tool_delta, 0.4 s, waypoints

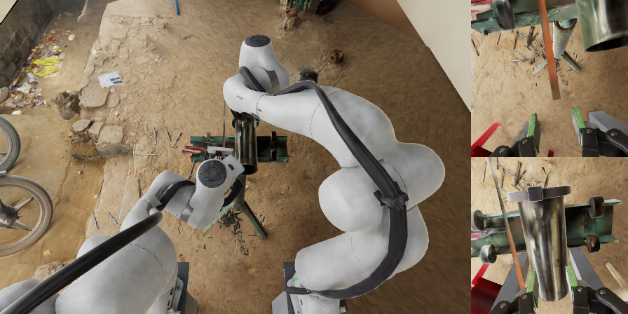R 58 788 658, -1 100 2, 100 1 1, 39. L -46 895 449, 1 93 36, 100 0 -1, 45. Camera 1863, 1 84 54, 100 -1 0

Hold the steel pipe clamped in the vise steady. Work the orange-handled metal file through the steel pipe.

R504493502499498500501 L497508505500500500499
